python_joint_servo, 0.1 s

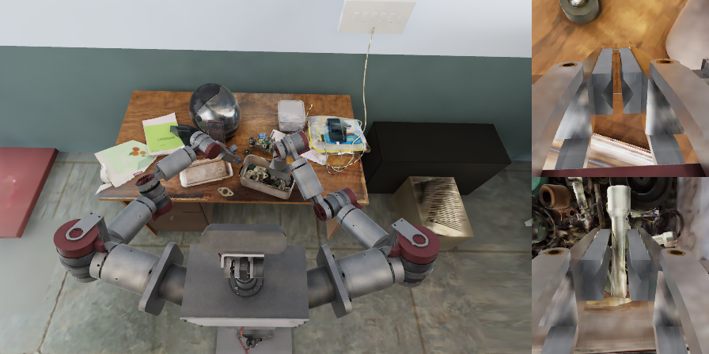R joints 163 -108 -83 -38 -16 103 48, 462 -115 56, 16 -7 -98, -37 -93 1, 12. L joints 18 95 -30 -26 -64 54 12, 603 80 24, 30 -40 -87, -80 -60 0, 5. Camera -179 -34 1234, 50 -1 -87, 1 -100 2
right.servo_j([2.849, -1.877, -1.454, -0.656, -0.285, 1.789, 0.830])
right.gripper.move(0.012)
left.servo_j([0.315, 1.665, -0.522, -0.447, -1.110, 0.947, 0.212])
left.gripper.move(0.005)

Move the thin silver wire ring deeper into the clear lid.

right.gripper.move(0.000)
left.servo_j([0.317, 1.670, -0.520, -0.444, -1.109, 0.944, 0.211])
left.gripper.move(0.000)
